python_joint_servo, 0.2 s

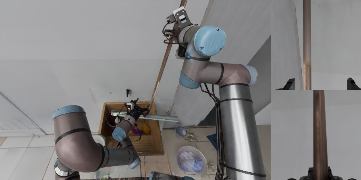R joints 78 -103 79 -140 -77 2, 569 -228 949, 97 2 -26, 0 100 9, 23. L joints 26 -68 128 -238 -60 5, 501 -106 487, 83 -55 -3, 55 83 9, 88. Camera -41 -12 1166, 70 -4 -71, -4 -100 2
right.servo_j([1.366, -1.792, 1.370, -2.444, -1.346, 0.042])
right.gripper.move(0.023)
left.servo_j([0.458, -1.181, 2.234, -4.153, -1.042, 0.086])
left.gripper.move(0.088)

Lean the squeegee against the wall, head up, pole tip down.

right.servo_j([1.437, -1.780, 1.380, -2.468, -1.413, 0.064])
right.gripper.move(0.000)
left.servo_j([0.486, -1.110, 2.169, -4.173, -1.074, 0.101])
